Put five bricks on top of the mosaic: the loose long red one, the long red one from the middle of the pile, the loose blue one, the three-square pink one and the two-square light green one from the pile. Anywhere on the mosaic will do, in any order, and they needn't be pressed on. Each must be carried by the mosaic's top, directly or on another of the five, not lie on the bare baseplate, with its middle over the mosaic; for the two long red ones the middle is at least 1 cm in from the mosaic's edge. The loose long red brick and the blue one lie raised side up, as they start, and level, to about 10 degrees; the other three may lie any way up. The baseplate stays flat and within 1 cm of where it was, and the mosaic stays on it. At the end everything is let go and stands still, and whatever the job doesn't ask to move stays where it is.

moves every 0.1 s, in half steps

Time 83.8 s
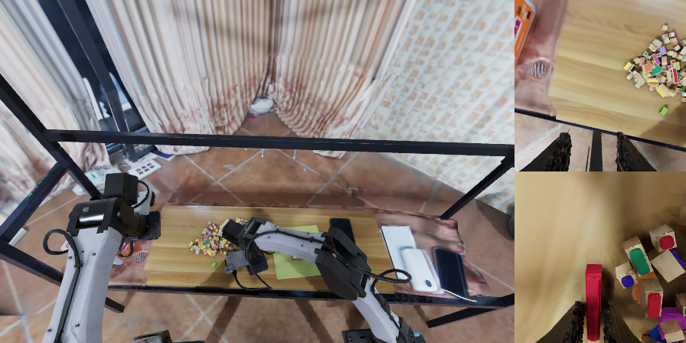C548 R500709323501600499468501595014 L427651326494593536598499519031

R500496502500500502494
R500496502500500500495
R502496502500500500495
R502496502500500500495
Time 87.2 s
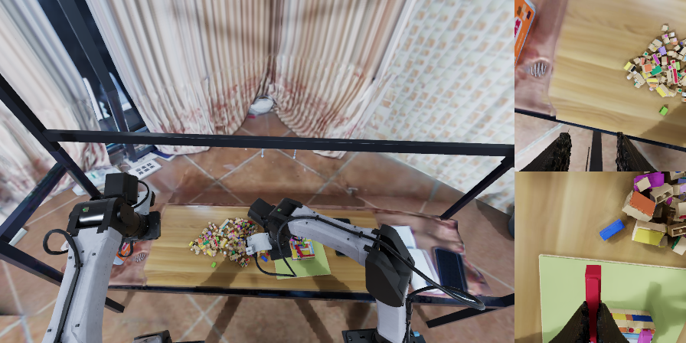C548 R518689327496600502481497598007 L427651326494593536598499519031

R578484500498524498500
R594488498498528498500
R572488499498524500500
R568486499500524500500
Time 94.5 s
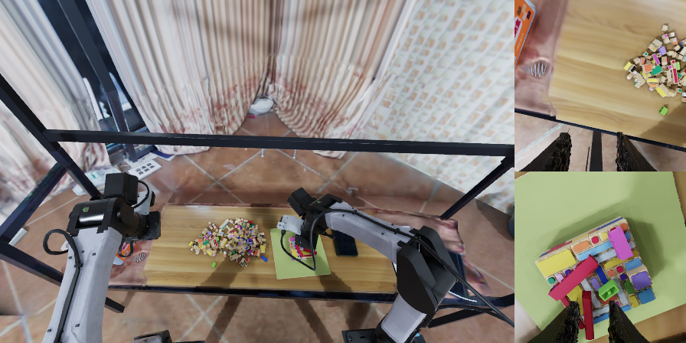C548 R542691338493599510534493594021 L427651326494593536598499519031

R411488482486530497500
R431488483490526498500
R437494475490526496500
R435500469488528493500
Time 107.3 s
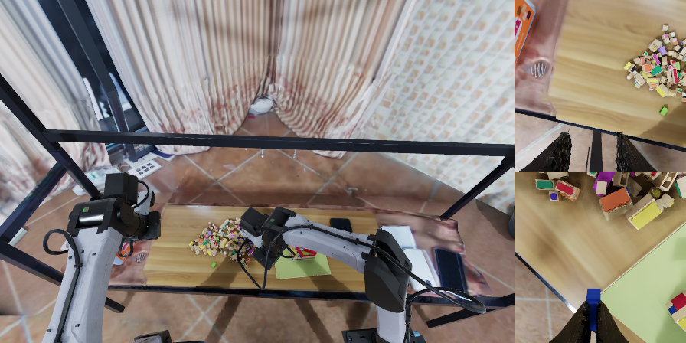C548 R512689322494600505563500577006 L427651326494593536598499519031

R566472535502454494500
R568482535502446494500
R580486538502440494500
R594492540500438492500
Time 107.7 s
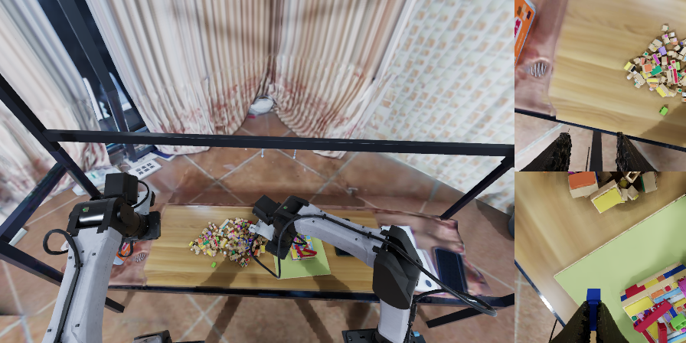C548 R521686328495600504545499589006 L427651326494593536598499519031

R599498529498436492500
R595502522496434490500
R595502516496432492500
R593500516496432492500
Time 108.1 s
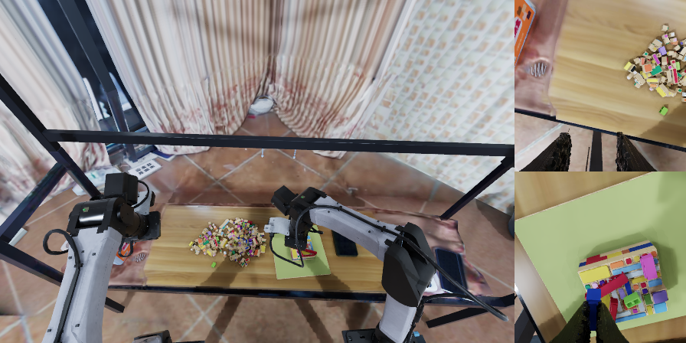C548 R534686334498600501520499598006 L427651326494593536598499519031

R589506518496432494500
R579510522498436496500
R559512515498448496500
R545518512498452498500
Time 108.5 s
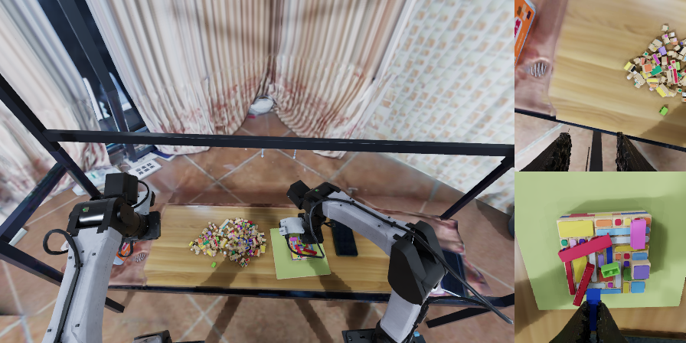C548 R544687337499600499495501600006 L427651326494593536598499519031

R533522514500456498500
R531528513500460498500
R527528515502468500500
R521530515502472500500
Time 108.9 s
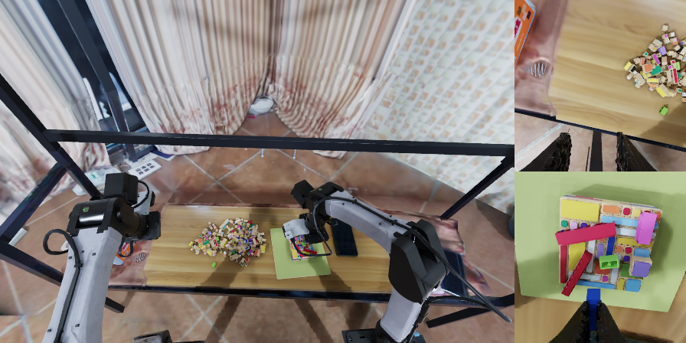C548 R548688338500600498478502598006 L427651326494593536598499519031

R517532513502476500500
R513532513502478500500
R513536513502480500500
R514534511502484500500
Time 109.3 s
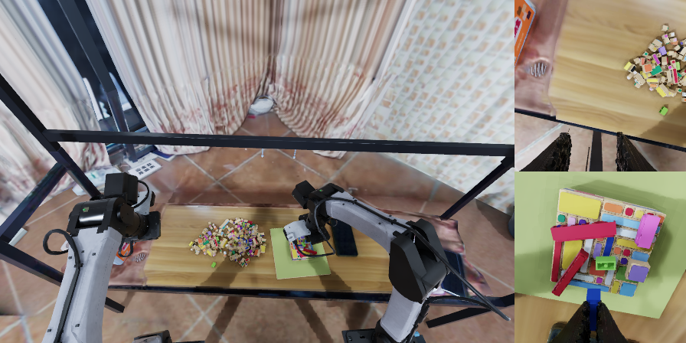C548 R548690339499600499469501595006 L427651326494593536598499519031

R514534509500488498500
R514532509500492498500
R514528507500494498500
R514528505
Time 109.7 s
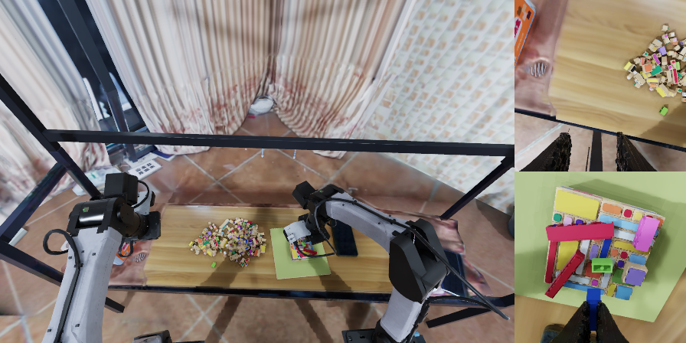C548 R548691340498600500466499594006 L427651326494593536598499519031

R516528505
R516526505
R516526505
R516526503
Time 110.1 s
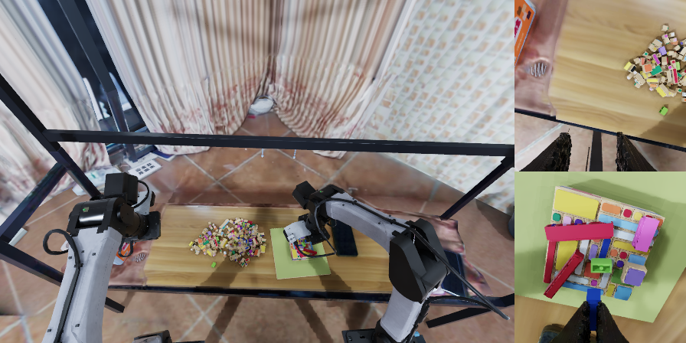C548 R548691340498600500466499594006 L427651326494593536598499519031

R516526503
R512522503
R508518502
R508518502
R510518502
R510518502
R510518502
R508518502
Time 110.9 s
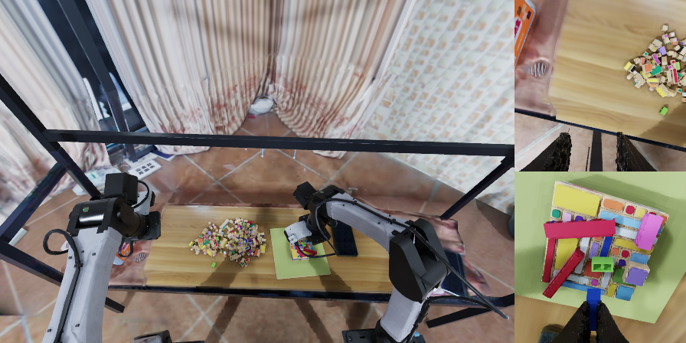C548 R549692340498600500466499594006 L427651326494593536598499519031

R510518502
R508516500
R508514500
R508512500
R508512500
R508512500
R508512500
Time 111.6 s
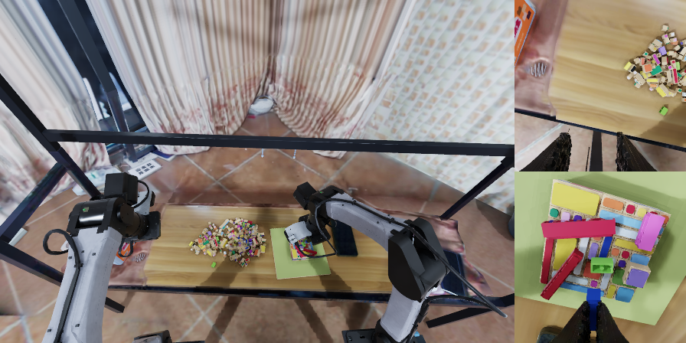C548 R549693340499600500465500594006 L427651326494593536598499519031

R508512500
R506510500
R504506500
hold
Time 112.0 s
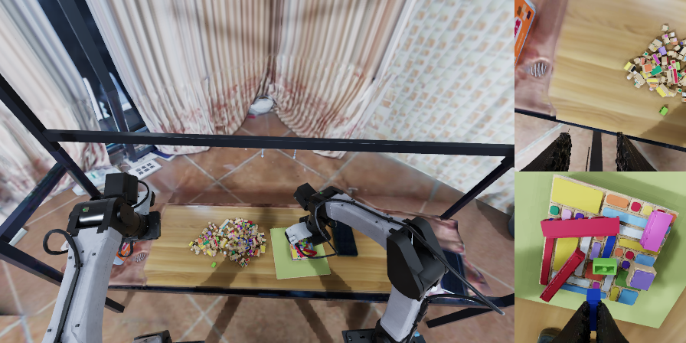C548 R549694340499600499465501594006 L427651326494593536598499519031

hold
hold
R502508502
R504514504
R504514504
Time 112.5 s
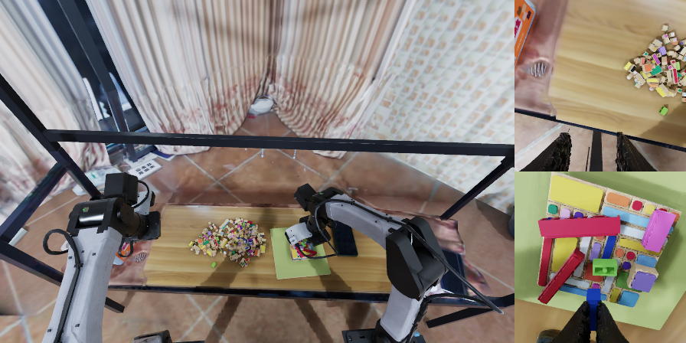C548 R550696340499600499465501594006 L427651326494593536598499519031

R504514504
R502514506
R500516506
R500518506
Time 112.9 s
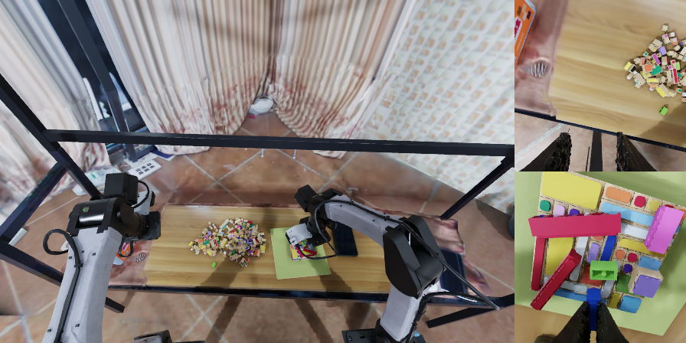C548 R550698341499600499465501594006 L427651326494593536598499519031

R498518504
R498514504
R498508504
R498502504
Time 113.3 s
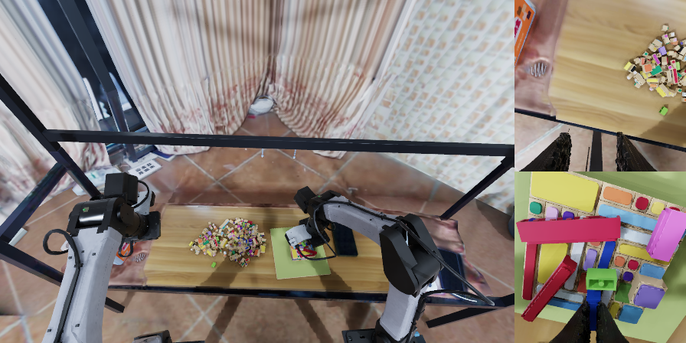C548 R550700341499600499465501594006 L427651326494593536598499519031

hold
hold
hold
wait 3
R500500502500500500514
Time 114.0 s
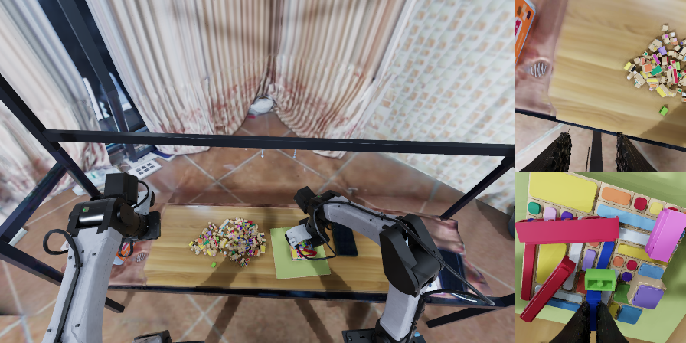C548 R550700341499600499465501594008 L427651326494593536598499519031

R500500502500500500511
R500500502500500500506
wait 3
R496482504504500504500
R496466506510500506500
R494440510516500509500
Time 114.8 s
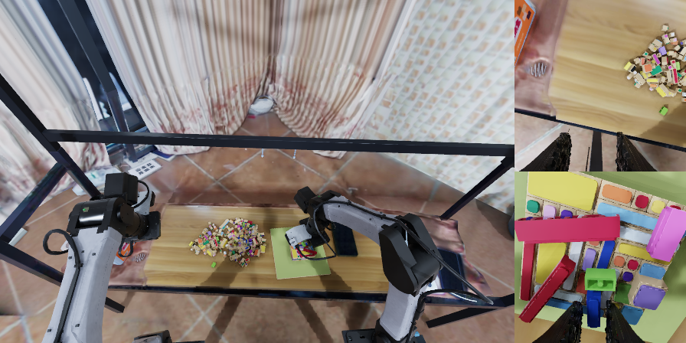C548 R550700341499600499465501594017 L427651326494593536598499519031

R491412514523500513500
R496380508523500513500
R500362498521500513500
R511388478512500509522
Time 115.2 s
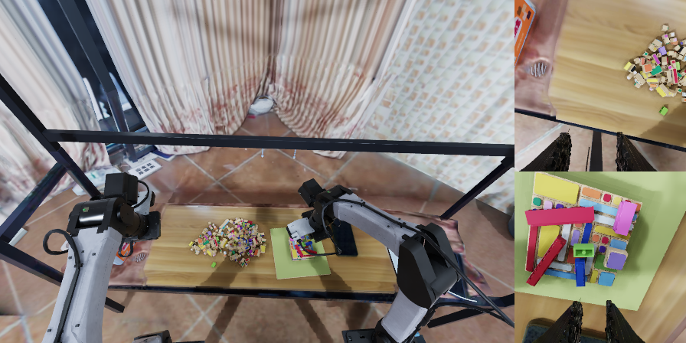C548 R549689343494600508465490593017 L427651326494593536598499519031

R520422463506500504522
R524454453500500500513
R524470455
R522480457
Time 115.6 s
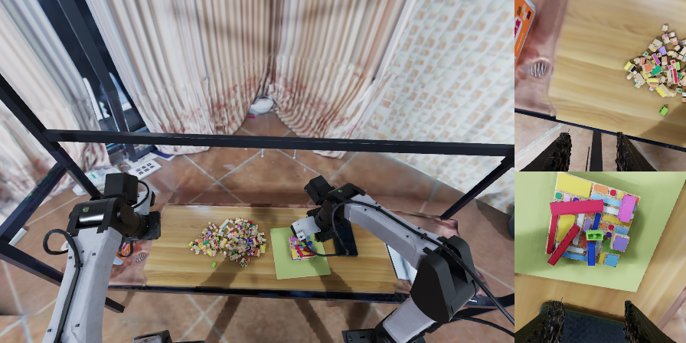C548 R551681340492599511465487593039 L427651326494593536598499519031

R520482461
R518480465
R516478467
R515478469
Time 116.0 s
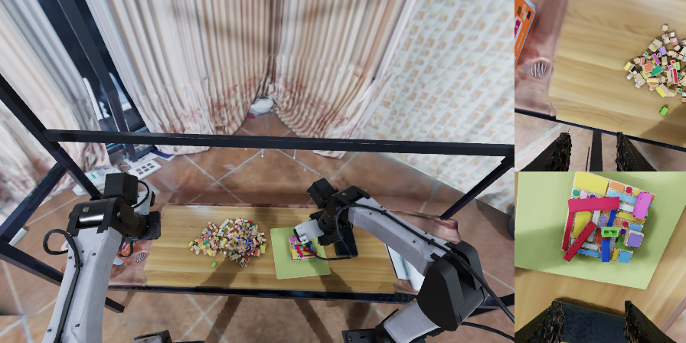C548 R553680337492599510465488593039 L427651326494593536598499519031

R513480471
R511484474
R509486478
R509486480
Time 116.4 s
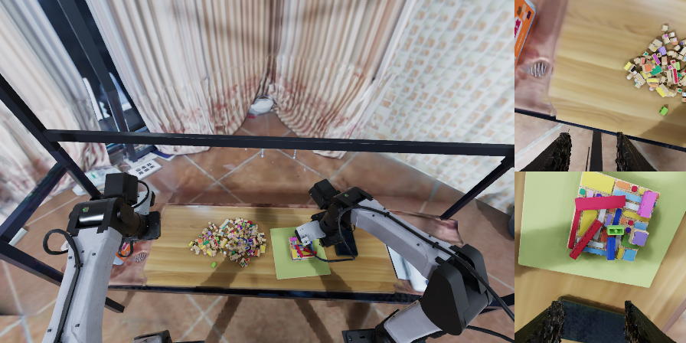C548 R554679336493599510465488593039 L427651326494593536598499519031

R509486482
R507484482
R507484482
R507484482
R507484482
R507484482
R507484482
R507484482
R507484482
R507486486
R504494490
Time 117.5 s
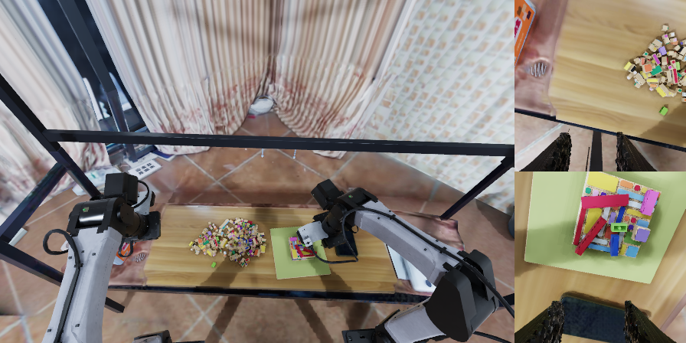C548 R555677334492599511466487593039 L427651326494593536598499519031

R502500494
R500504496
hold
hold
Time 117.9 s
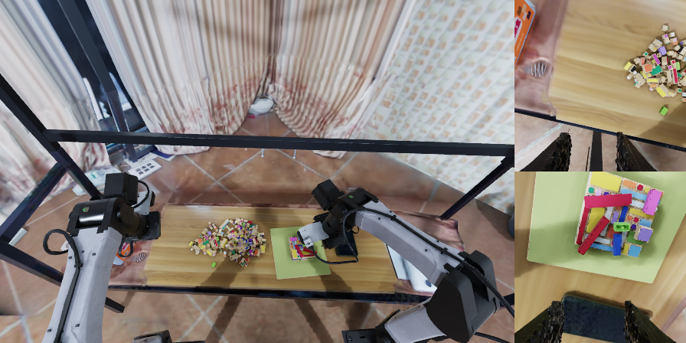C548 R555677334492599511465487593039 L427651326494593536598499519031

hold
hold
hold
hold
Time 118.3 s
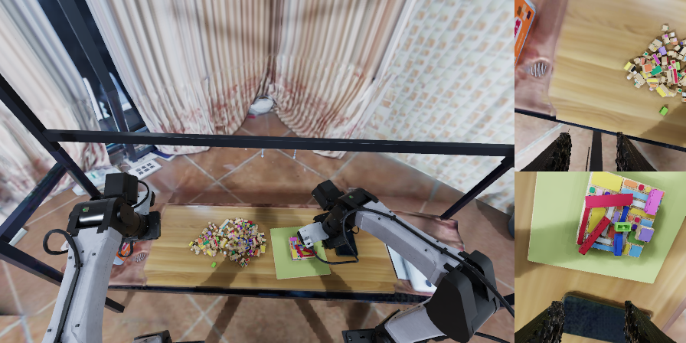C548 R555677334492599511465487593039 L427651326494593536598499519031

hold
hold
hold
hold
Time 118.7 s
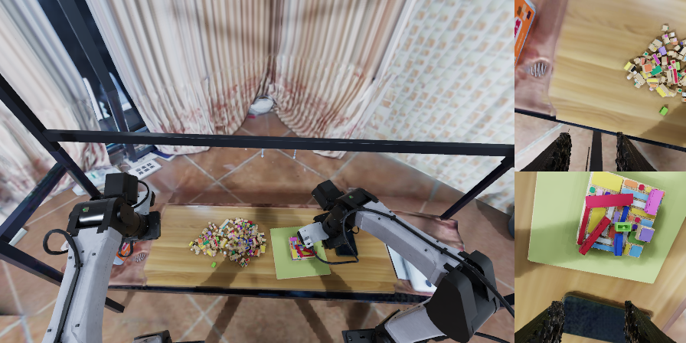C548 R555678333492599511465487593039 L427651326494593536598499519031

hold
hold
hold
hold
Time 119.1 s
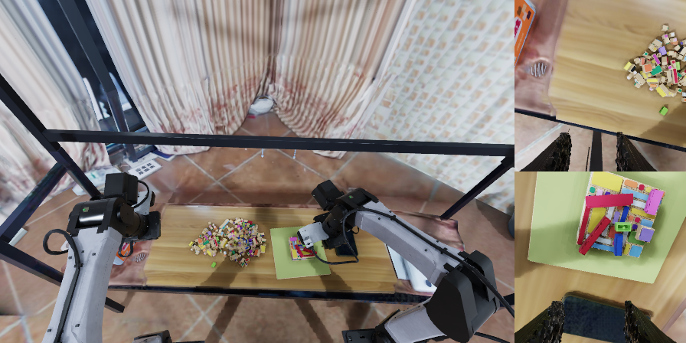C548 R555678333492599511465487593039 L427651326494593536598499519031

done
